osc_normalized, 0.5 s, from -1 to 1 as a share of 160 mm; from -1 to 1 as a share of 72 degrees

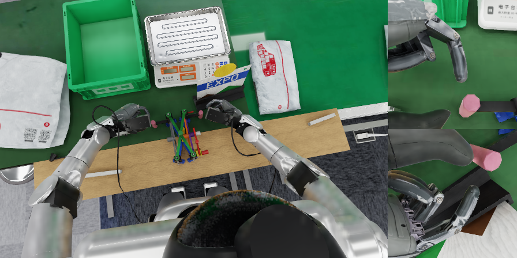R 431 -83 76, -2 81 -58, 97 -11 -20, 26, tips 66 138 105, 67 144 132, 26 100 80, 23 99 84, 8 124 87. L 418 165 82, -19 -59 -79, -95 30 0, 30, tips 41 -131 115, 23 -139 147, -11 -109 87, -17 -111 85, -26 -133 88. Camera 155 10 1008, 22 -3 -98, -13 -99 0

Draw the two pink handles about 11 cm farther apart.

[0.000, 0.063, -0.042, 0.005, 0.000, 0.004, 0.40, 0.000, 0.000, 0.000, 0.000, 0.000, 0.000, 0.000, 0.000, 0.000, 0.000, 0.000, 0.000, 0.000, 0.000, 0.000, -0.015, -0.052, -0.049, 0.000, 0.000, 0.000, 0.45, 0.000, 0.000, 0.000, 0.000, 0.000, 0.000, 0.000, 0.000, 0.000, 0.000, 0.000, 0.000, 0.000, 0.000, 0.000]
